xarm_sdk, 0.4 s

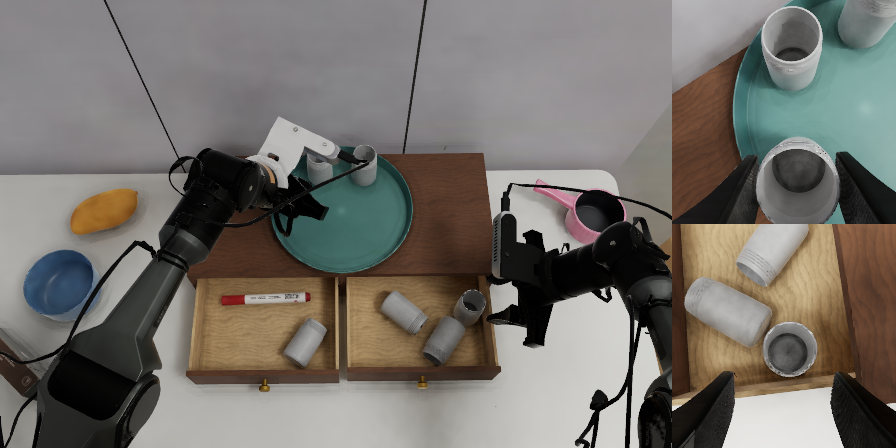R 358 -253 114, 7 49 -87, 99 -15 -1, 54. L 516 45 175, 41 -25 -88, -52 -85 0, 39. Camera 76 -25 969, 43 0 -90, -2 -100 -2
right.set_servo_cartesian([358.3, -252.6, 114.4, -179.4, -29.6, 81.0])
right.set_gripper_position(462)
left.set_servo_cartesian([516.0, 45.4, 175.0, -179.8, -28.8, -31.7])
left.set_gripper_position(336)

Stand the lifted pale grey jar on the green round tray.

right.set_servo_cartesian([365.3, -227.8, 78.6, -180.3, -29.7, 81.2])
right.set_gripper_position(423)
left.set_servo_cartesian([520.4, 43.2, 145.3, -179.8, -29.6, -31.9])
left.set_gripper_position(465)
